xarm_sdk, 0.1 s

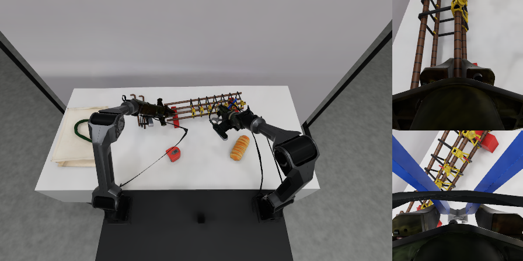R 389 -138 193, 58 22 -79, -52 -64 -56, 51. L 467 116 110, 32 -66 -68, -95 -19 -26, 12. Camera -161 3 1003, 51 -1 -86, -1 -100 1
right.set_servo_cartesian([389.4, -137.9, 193.2, -144.3, -14.8, -49.6])
right.set_gripper_position(438)
left.set_servo_cartesian([467.5, 115.7, 109.5, -159.0, -43.5, -93.6])
left.set_gripper_position(102)

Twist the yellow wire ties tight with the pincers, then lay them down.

right.set_servo_cartesian([402.5, -163.5, 208.9, -143.9, -22.3, -52.0])
right.set_gripper_position(401)
left.set_servo_cartesian([467.2, 115.7, 109.6, -159.0, -43.4, -93.5])
left.set_gripper_position(0)
